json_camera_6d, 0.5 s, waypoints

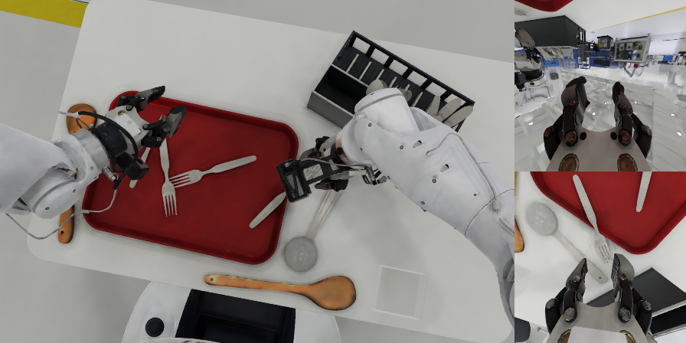R 112 4 934, -35 29 89, -35 -92 16, 45. L -151 -119 837, 70 -54 48, -67 -73 16, 44. Camera 998, 0 -17 -99
{"right": {"position": [0.112, 0.004, 0.934], "rotation": [-0.870, 0.253, -0.423, -0.349, -0.923, 0.164], "gripper": 0.045}, "left": {"position": [-0.151, -0.119, 0.837], "rotation": [-0.262, 0.427, 0.865, -0.669, -0.727, 0.157], "gripper": 0.044}}

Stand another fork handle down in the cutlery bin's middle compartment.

{"right": {"position": [0.101, 0.003, 0.944], "rotation": [-0.706, 0.555, -0.440, -0.660, -0.740, 0.127], "gripper": 0.045}, "left": {"position": [-0.203, -0.125, 0.839], "rotation": [-0.263, 0.425, 0.866, -0.671, -0.726, 0.153], "gripper": 0.045}}
